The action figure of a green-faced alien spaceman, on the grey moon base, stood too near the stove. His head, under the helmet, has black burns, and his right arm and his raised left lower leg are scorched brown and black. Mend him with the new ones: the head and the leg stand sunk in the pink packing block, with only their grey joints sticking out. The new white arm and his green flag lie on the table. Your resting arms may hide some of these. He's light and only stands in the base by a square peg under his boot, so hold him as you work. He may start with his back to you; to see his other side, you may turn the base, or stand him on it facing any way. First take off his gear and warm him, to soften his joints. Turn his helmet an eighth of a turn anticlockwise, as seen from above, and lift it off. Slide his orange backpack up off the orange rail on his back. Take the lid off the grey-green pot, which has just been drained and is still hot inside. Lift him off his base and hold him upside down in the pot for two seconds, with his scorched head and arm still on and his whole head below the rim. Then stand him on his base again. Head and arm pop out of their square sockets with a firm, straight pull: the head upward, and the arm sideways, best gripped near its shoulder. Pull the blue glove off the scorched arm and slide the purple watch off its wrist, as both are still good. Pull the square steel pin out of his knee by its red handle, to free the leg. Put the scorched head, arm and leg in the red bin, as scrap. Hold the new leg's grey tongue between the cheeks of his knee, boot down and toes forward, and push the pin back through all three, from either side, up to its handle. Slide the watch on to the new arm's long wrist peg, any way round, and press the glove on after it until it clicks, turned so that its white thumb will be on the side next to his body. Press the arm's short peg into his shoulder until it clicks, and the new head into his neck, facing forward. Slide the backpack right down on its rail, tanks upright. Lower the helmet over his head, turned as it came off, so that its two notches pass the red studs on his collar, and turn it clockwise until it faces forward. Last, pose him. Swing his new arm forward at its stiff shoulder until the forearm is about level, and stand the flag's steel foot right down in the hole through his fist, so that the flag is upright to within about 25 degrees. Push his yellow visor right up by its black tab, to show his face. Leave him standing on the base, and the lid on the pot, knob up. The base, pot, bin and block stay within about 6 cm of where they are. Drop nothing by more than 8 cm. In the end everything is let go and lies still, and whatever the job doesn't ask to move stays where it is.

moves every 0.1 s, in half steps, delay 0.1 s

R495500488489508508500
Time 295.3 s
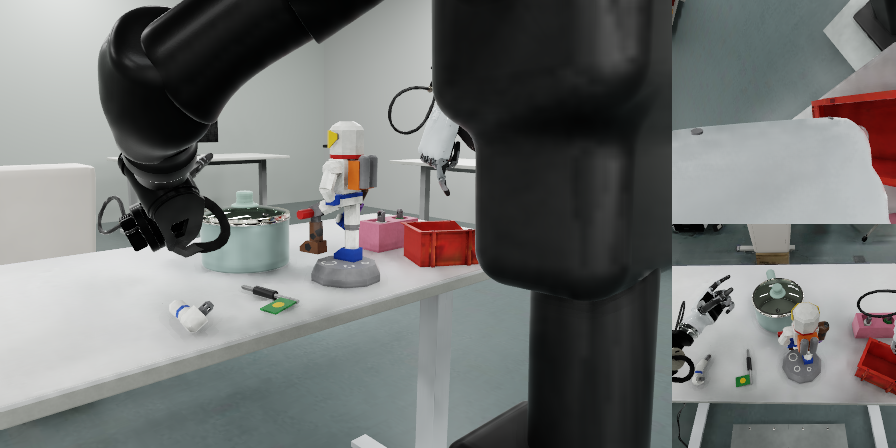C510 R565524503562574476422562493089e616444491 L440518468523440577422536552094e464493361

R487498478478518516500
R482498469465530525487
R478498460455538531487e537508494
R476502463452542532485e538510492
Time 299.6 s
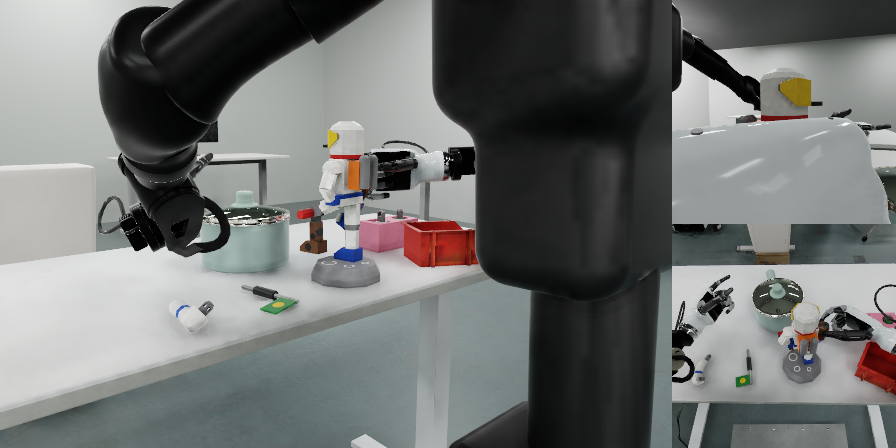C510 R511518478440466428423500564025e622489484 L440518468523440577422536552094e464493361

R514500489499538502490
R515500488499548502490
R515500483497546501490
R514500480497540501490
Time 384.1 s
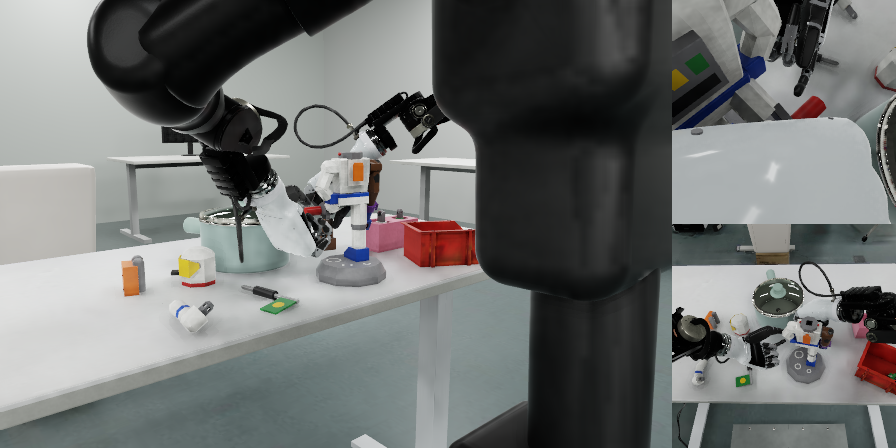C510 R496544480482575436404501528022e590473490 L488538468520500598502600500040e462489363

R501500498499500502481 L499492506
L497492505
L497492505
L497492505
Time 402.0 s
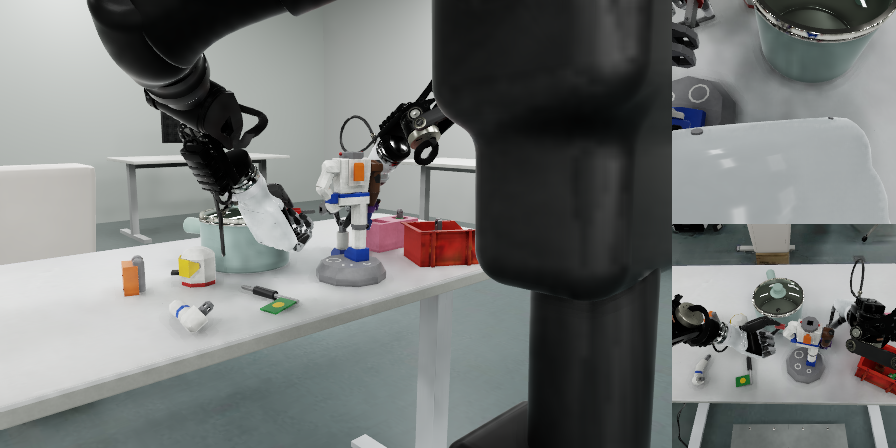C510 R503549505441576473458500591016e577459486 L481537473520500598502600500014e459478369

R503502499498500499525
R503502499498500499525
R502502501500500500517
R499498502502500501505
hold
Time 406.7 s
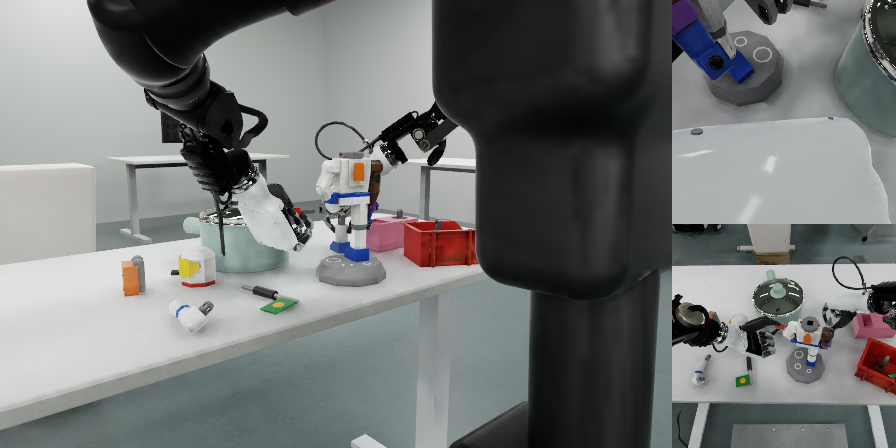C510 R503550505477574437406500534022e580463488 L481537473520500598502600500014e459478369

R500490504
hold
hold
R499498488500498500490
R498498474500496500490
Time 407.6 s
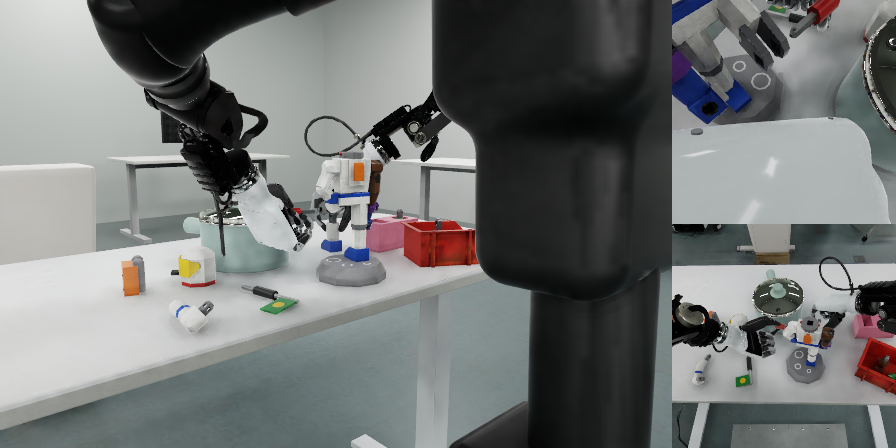C510 R496549493479574436405500531022e577459486 L481537473520500598502600500014e459478369

R474494453
R493490465
R499492484
R499494497e509502505
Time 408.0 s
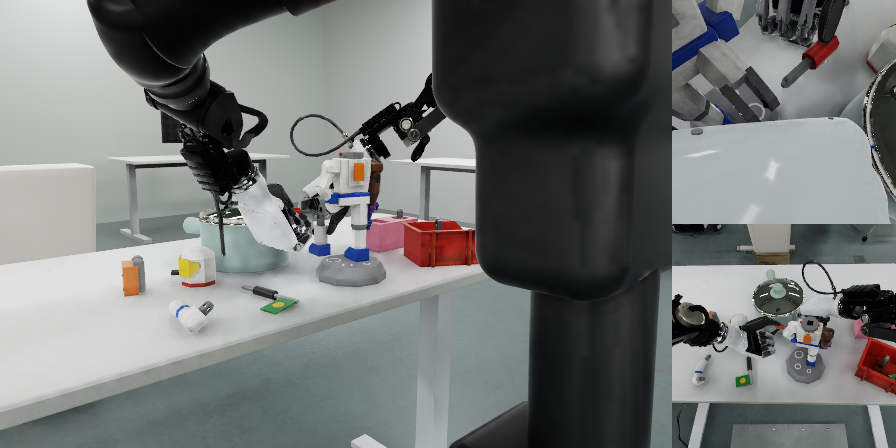C510 R494548486481574436404501529022e574458484 L481537473520500598502600500014e459478369

R499496502e509504505
R504504505
R504504502
hold
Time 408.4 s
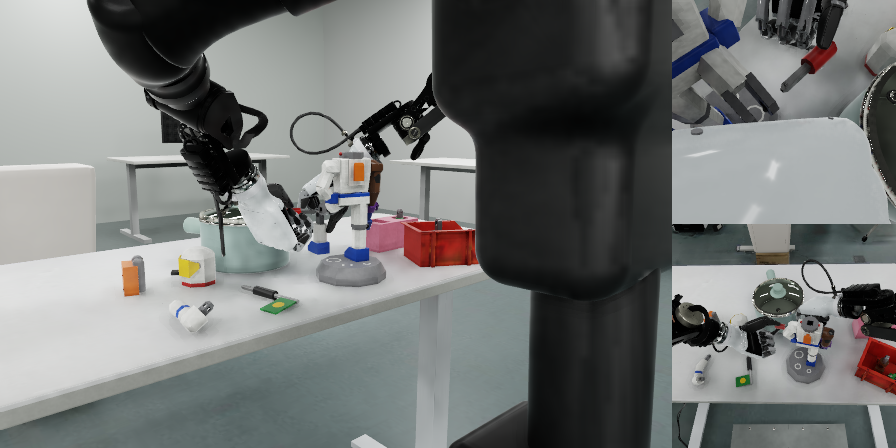C510 R493547486481574436404500529022e575458485 L481537473520500598502600500014e459478369

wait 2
R502498496
R505496494
R505492491
R505492491501500503490
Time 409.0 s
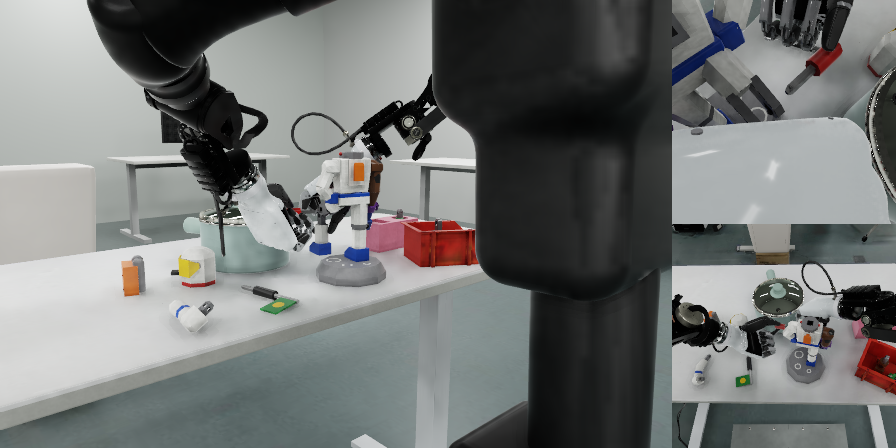C510 R494547485481574436404501529022e575458485 L481537473520500598502600500014e459478369

R505490489
R507490490
R505490489
R505490489
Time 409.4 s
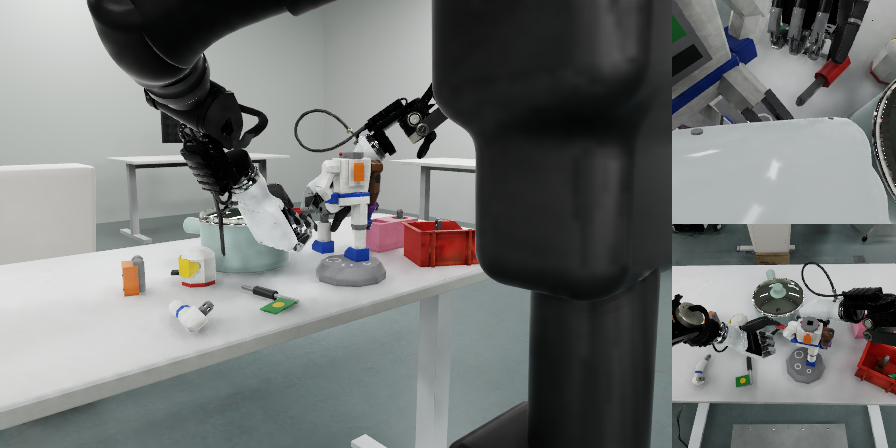C510 R495546482480574436404500529022e576456486 L481537473520500598502600500014e459478369

R505492489
R504492493
R502494496
R500496500
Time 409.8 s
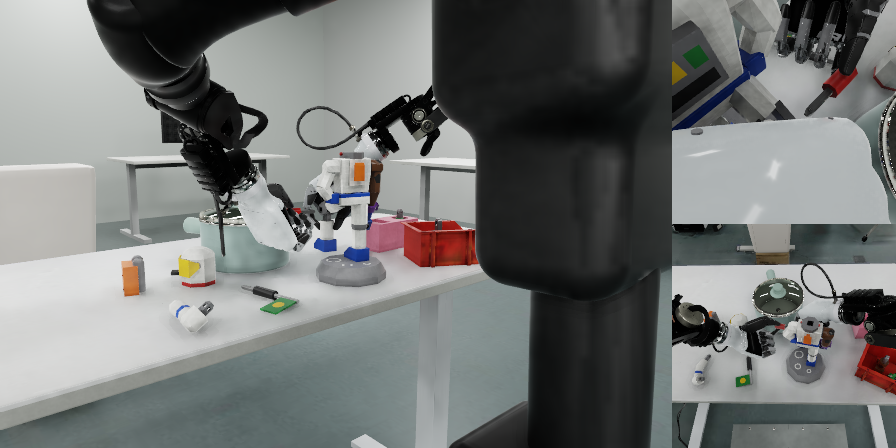C510 R497545480480574436404500529022e577454486 L481537473520500598502600500014e459478369

hold
hold
L504500500
L510498503
L513498505
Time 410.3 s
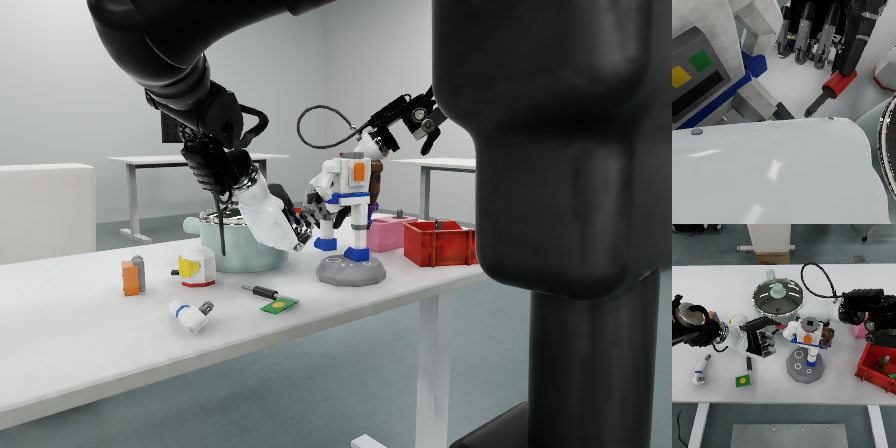C510 R497544480480574436404499529022e577454486 L481537473520500598501600500014e459478370

L517498506499502497490
L518498509
L515498510e502490514
L508500506e499488511
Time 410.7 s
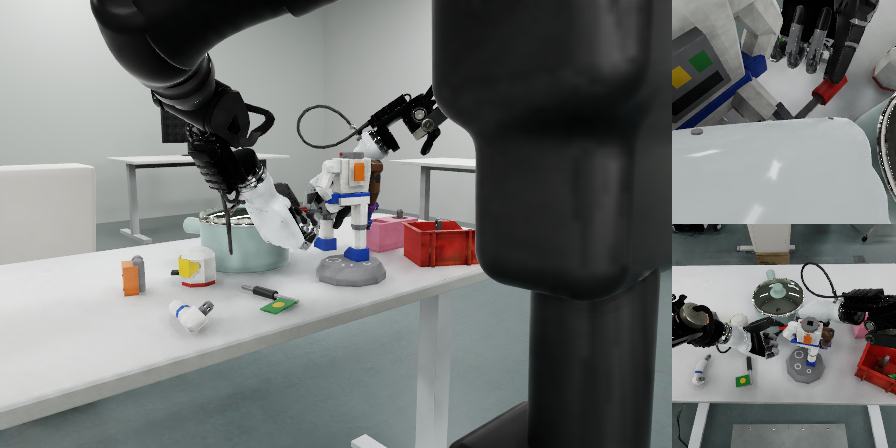C510 R497544480480574436404499529022e577453486 L484536474520500598503600500014e460478371

L504500502
hold
hold
hold
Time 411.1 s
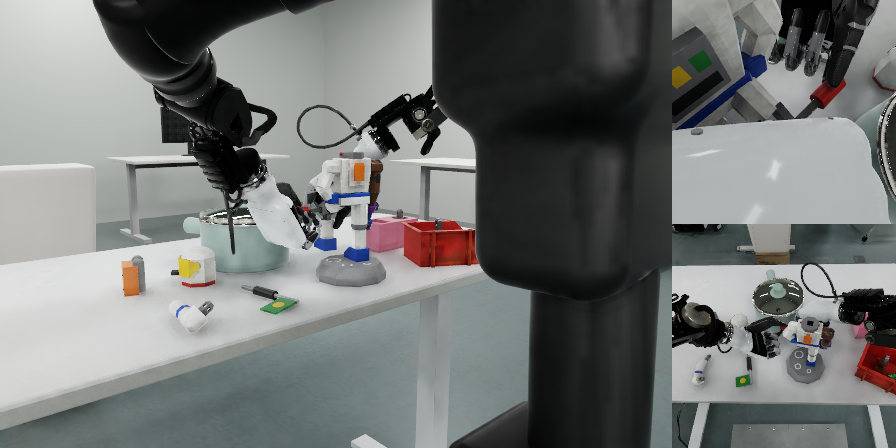C510 R497544480480574436404499529022e577453486 L484536474520500598502600500014e460477372

L505500503
L511500505
L512500506
L515500506498498499490
L513500505
L508500502
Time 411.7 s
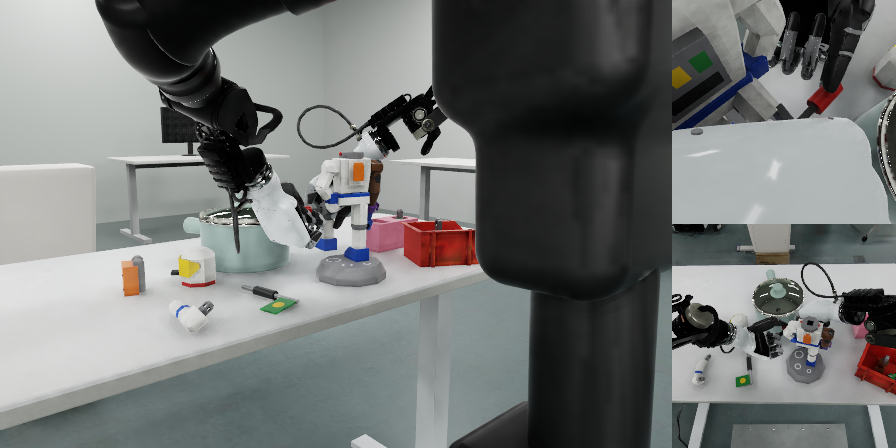C510 R497544480480574436404499529022e577453486 L486536475519501598502600499014e460477373

L504500500
L504500500
L504500500
L504500500
L504500500
L504500500
L504500500
L504500500
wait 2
L508500502
L513500505
L519500507
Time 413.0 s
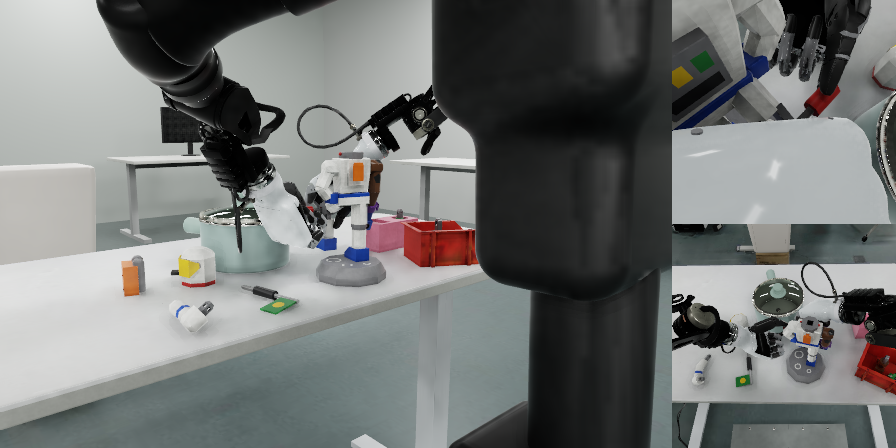C510 R497544480480574436404499529022e577453486 L487536476519501598502600499014e460478373

R499500497 L518500509
R497500496 L516500508
R496500495 L517500506
R497500496 L510498503
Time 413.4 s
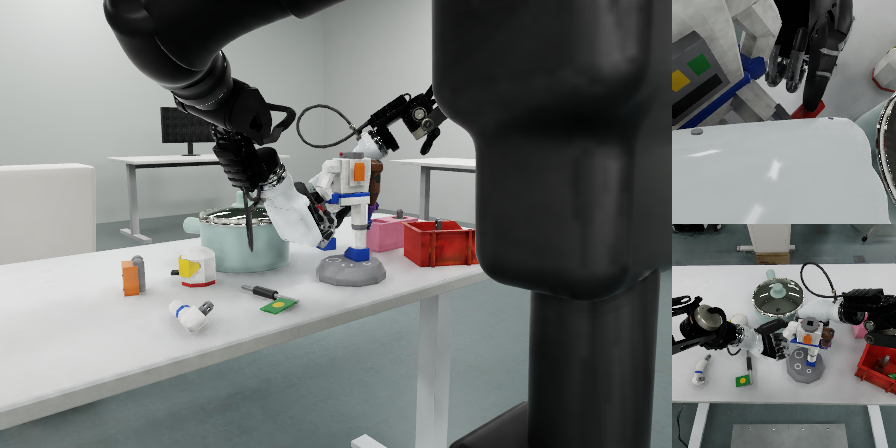C510 R496544480480574436404499529022e577453486 L490536477519501598502600499014e461478375

R498498495 L509498500e498488508
R500500496 L504500500e498486508
R503502499 L501500498
hold
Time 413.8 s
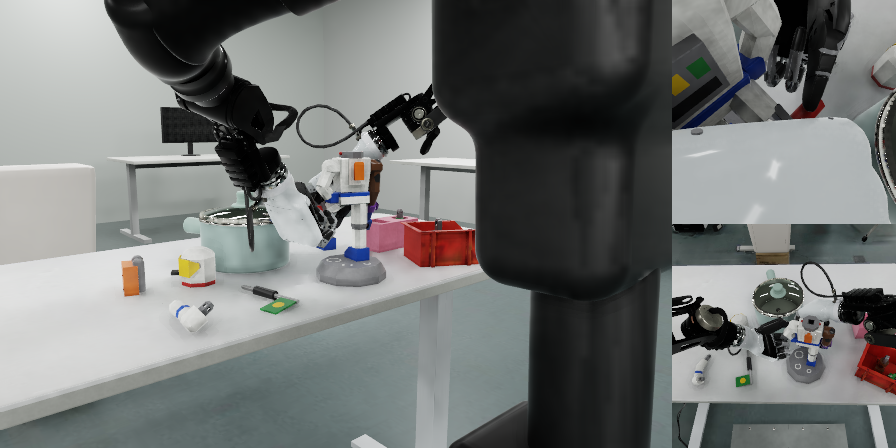C510 R496544481480574436404499530022e577453486 L490537478518501598502600499014e461477376

hold
hold
hold
R501500498500500500527 L501500498501502498528
R501500498500500500527 L501500498501502498528
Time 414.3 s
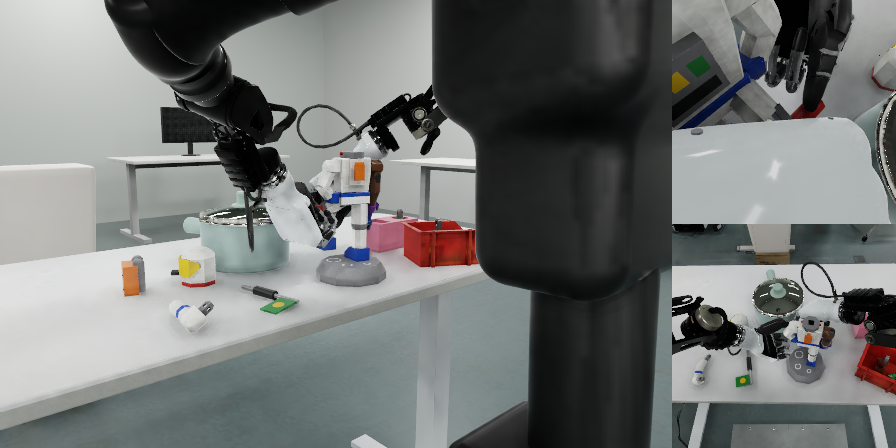C510 R496544480480574436404499529022e577453486 L490536478519500598502600499015e461477376

R501500498500500500518 L501500498500500500519
R501500503500500500505 L491502500499498502505
L491502500
L489502499
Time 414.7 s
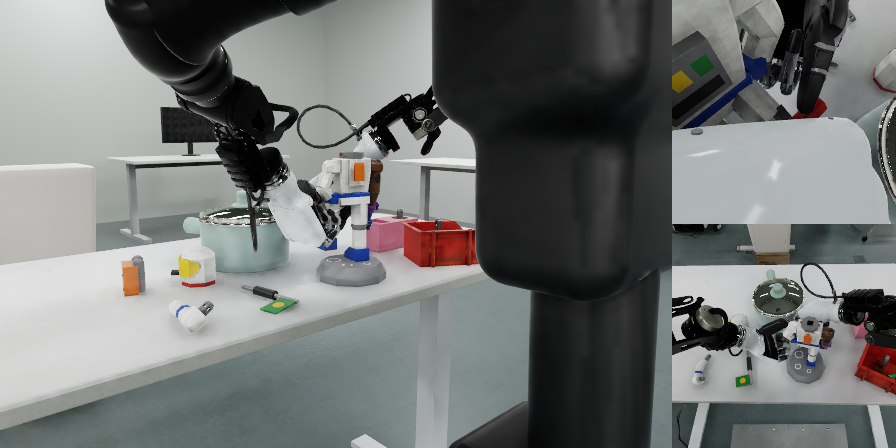C510 R497544480480574436404499529039e577453486 L492536477520500598504600499032e461477375

L488502501
R501498503 L489502499
R501496503 L488502496
R502478510 L484502478
R503462515 L478502460
R501460516 L465510442497484487500
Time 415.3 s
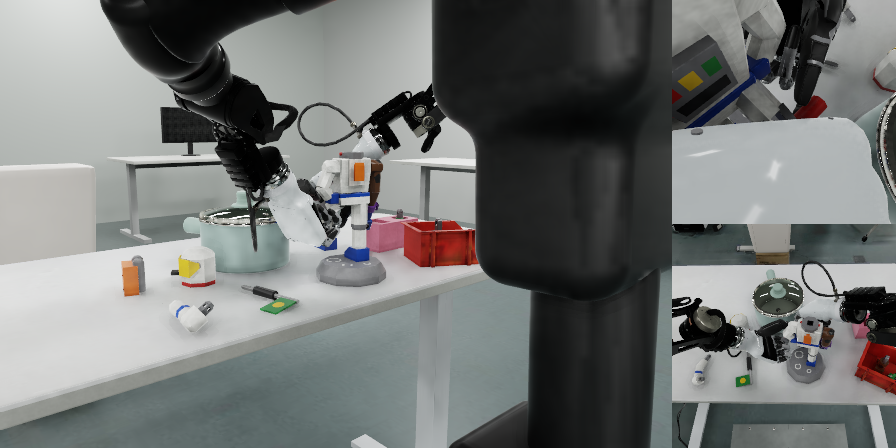C510 R497542481480574436404500529039e578452486 L492536475521500598504600500032e460477373

R501470512 L456516433496470473500
R502484505 L443526422493456456505
R501492503 L437528416492448444505
L435534413492444442505
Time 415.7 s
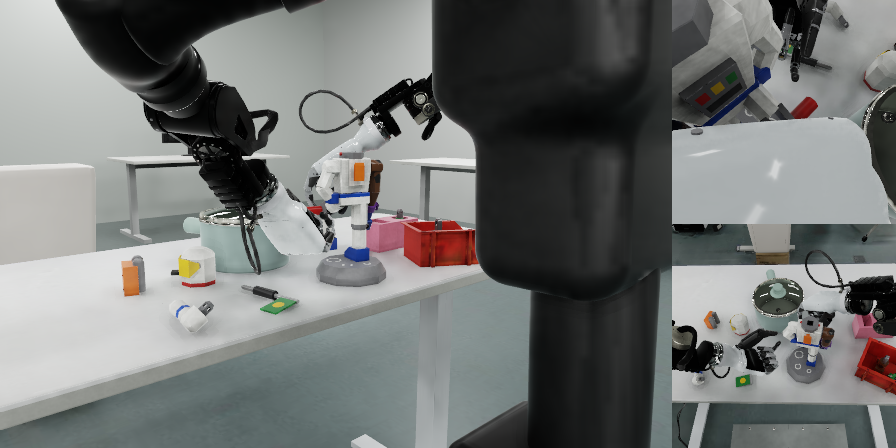C510 R497537483480574436404499529039e580449487 L485538462498500600529596501033e458479358

L435532413491444444500
L437532412491446444505
L437532412492446442505
L439532413492446442505
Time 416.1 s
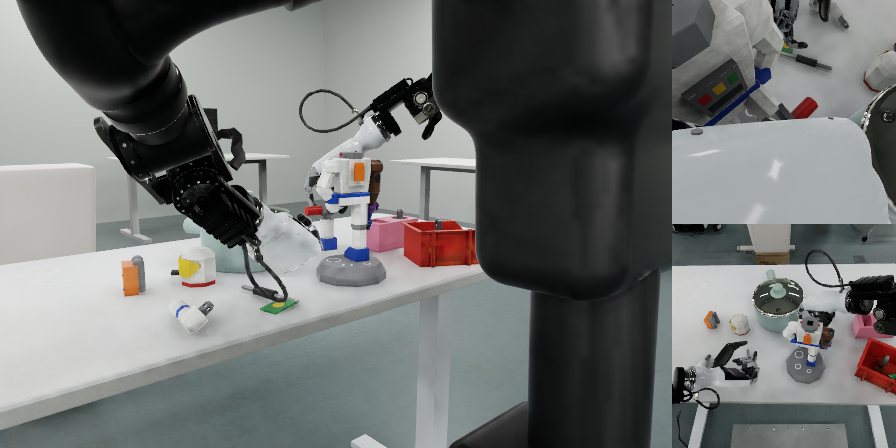C510 R497537483480574436404499529039e580448487 L474543446463513592565574515036e460482341

L439532413491446444500
L442530412491446444500
L442528412489446443500
L444528413491448444500
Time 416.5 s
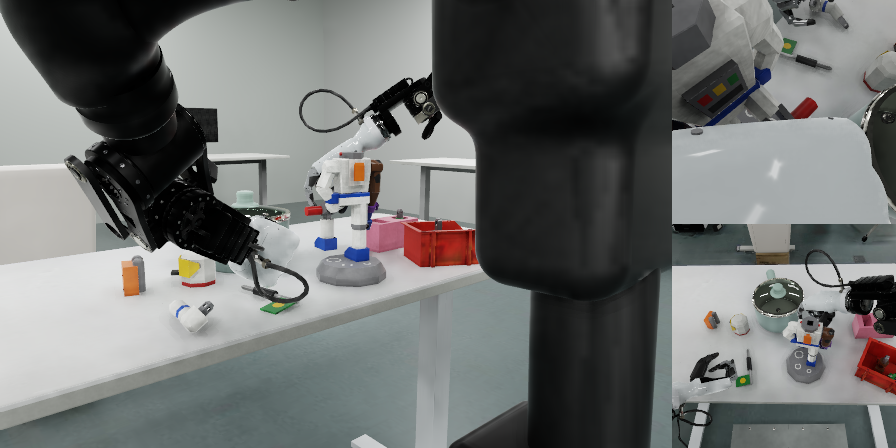C510 R497537483480574436404499529039e580448487 L462549428441543568581538545038e464480328

L444526415492450444500
L458522433492462458500
L465516450493474474500
L481510472495486488500e513500480
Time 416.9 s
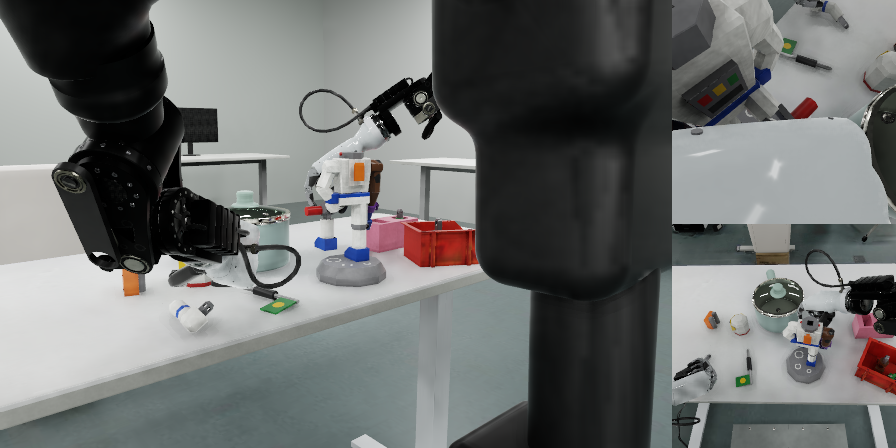C510 R497537483480574436404499529039e580448487 L455552416442563552575515565038e466476323

L488506485496496498500e512504486
L495504493
L494504495
L494504495
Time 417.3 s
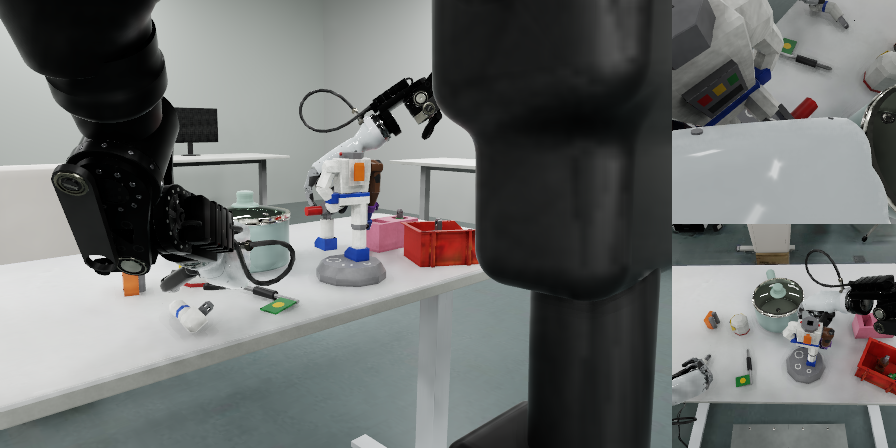C510 R497537483480574436404499529039e580448487 L454552414443566549573513567038e467477321

L494504495
L494504495
L494502495
L494502495
L496502495
L496502495
L496502495
L496502495
L497502496
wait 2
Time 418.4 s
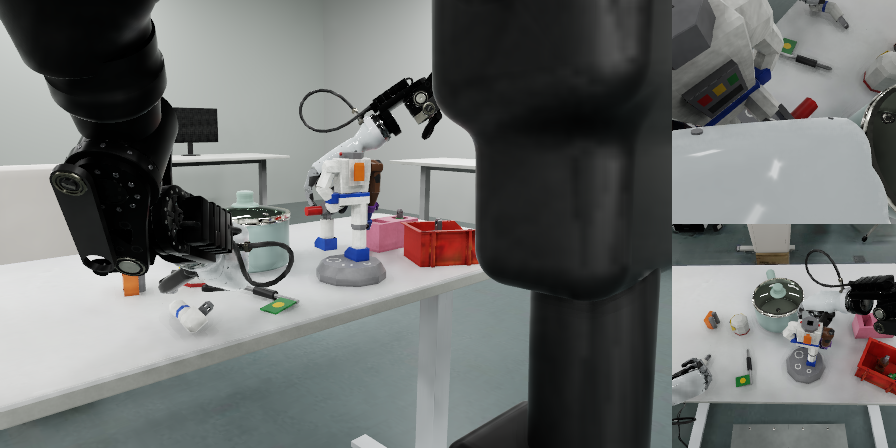C510 R497537483480574436404499529039e580448487 L453553414442566549573514567038e467477321

L496512500
L492524498
L496532500
L496534503e519540498
L498524504e522538493
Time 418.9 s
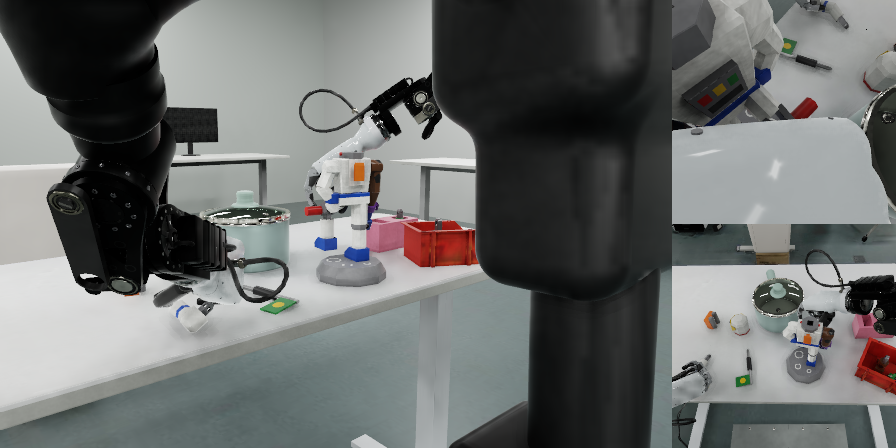C510 R497537483480574436404499529039e580448487 L452557413442566548573515567038e468480322

L498518499
L500510500
L502506501
L502502501500500500460
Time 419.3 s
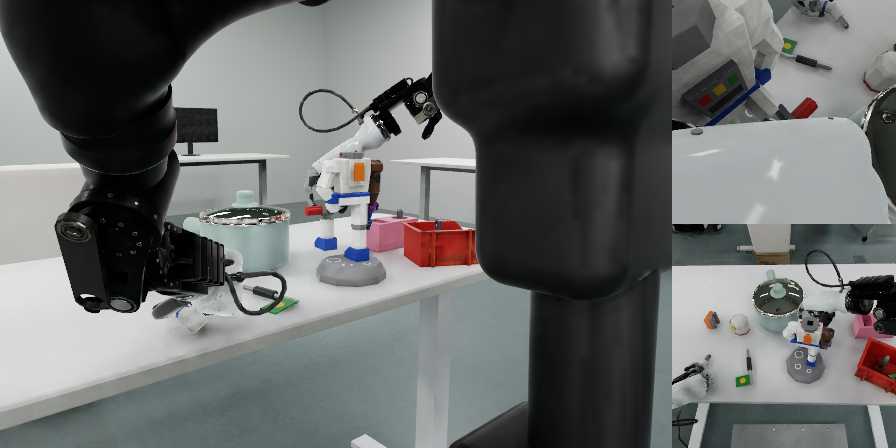C510 R497537483480574436404499529039e580448487 L451561413442566548573515567038e470485321

L502502501500500500460e510508494
L502500501500500500484e510508494
L504500502500500500484
L504500502500500500484
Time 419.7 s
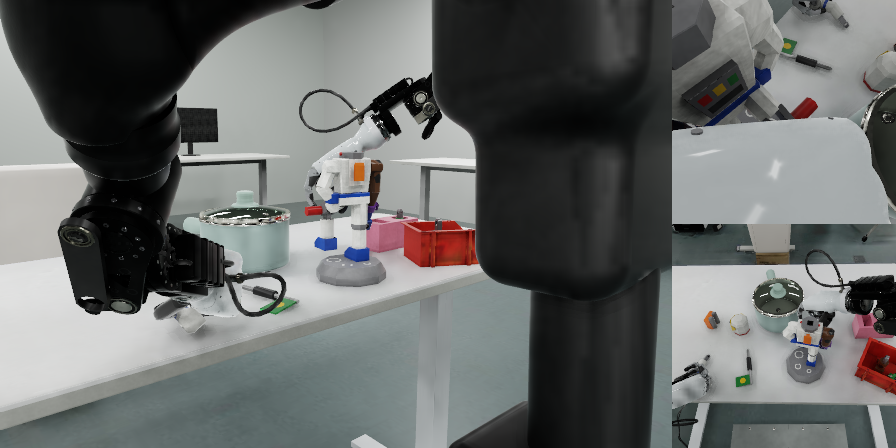C510 R497537483480574436404499529039e580448487 L451561413442566548572515567020e471486320

L504500502
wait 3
L504488502
L502476501
L496468500e506486483
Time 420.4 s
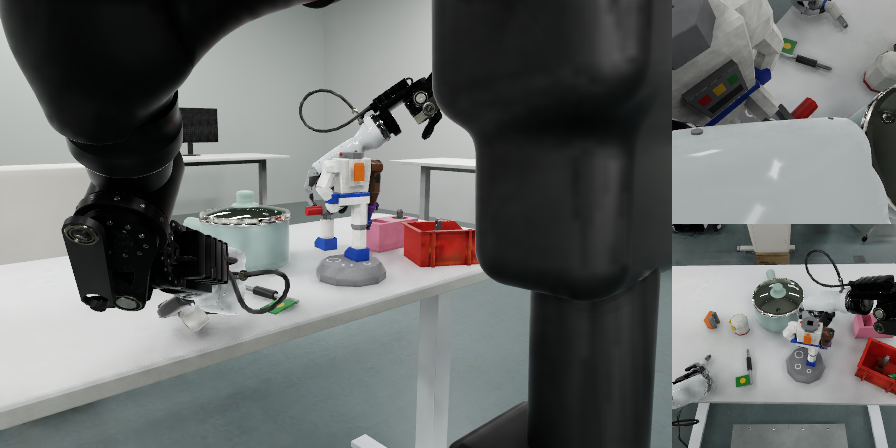C510 R497537483480574436404499529039e580448487 L452559414442566548573515567020e471485320

L496468498e507488481
L499480497
L499492497
hold
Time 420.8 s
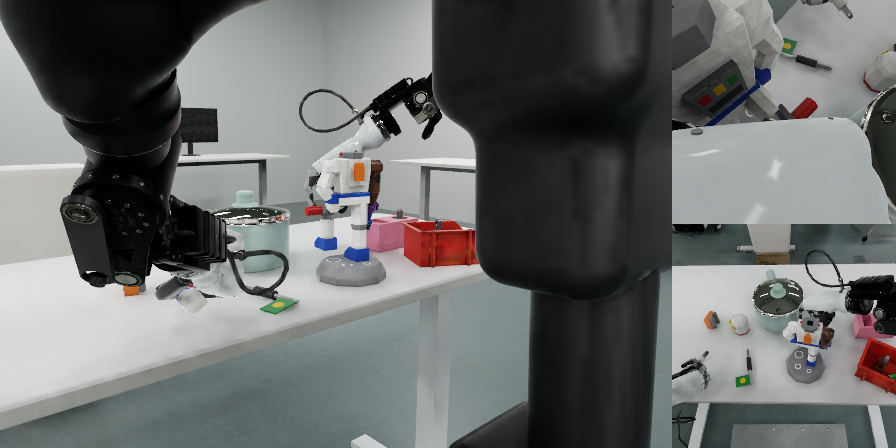C510 R497537483480574436404499529039e580448487 L452555413442566548572515567020e472483317

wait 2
R499490515500506500500 L497496514499508511490
R500478531500510500500 L498492530500518522490
R501460559502516501500 L494484560502530544490
R503448582502522501500 L491480579503538560490
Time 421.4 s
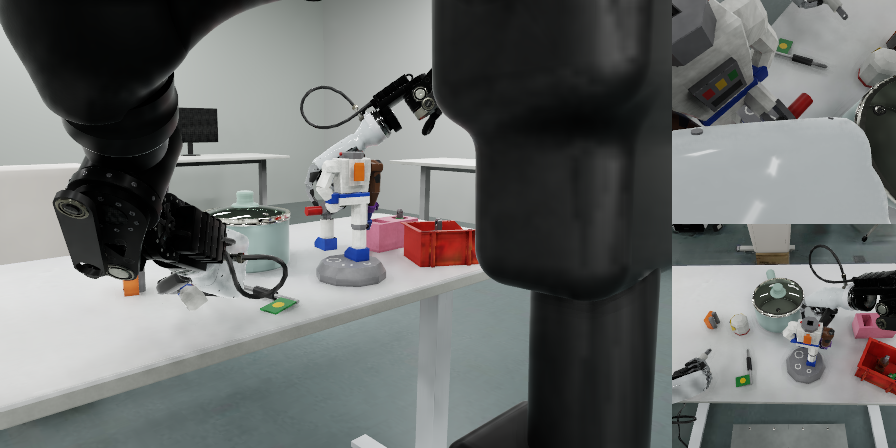C510 R498535486477574436406500533039e582447487 L452554417439558553576525560020e471484320

R514452599502532501500 L489470591505538565490
R527462606502538501500 L488466595506536568490
R546498586502538501500 L489460596507536569490
R558526570502536501500 L493454597507536569490
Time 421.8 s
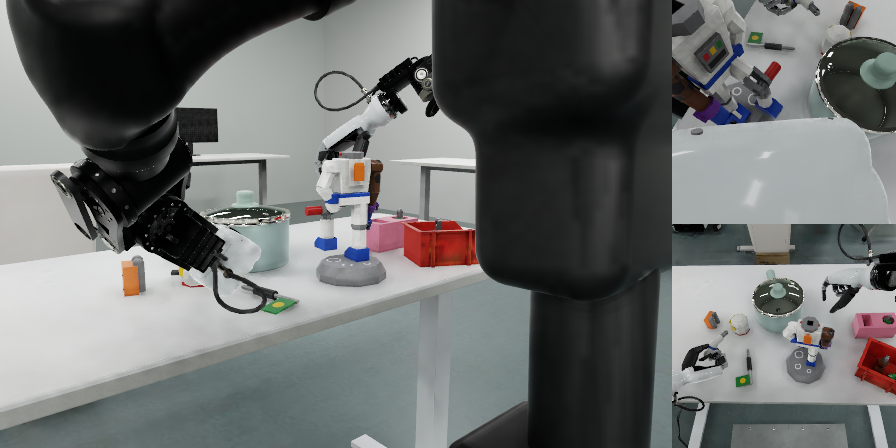C510 R501527505463574444416499554039e587443488 L450549434436526572569560540020e468488329

R552540538498526499500 L499446598509534570490
R537532524498516499500 L503438600512534569490
R518518509498508499500 L511434598514534570490
R507508504 L516430596515534571490
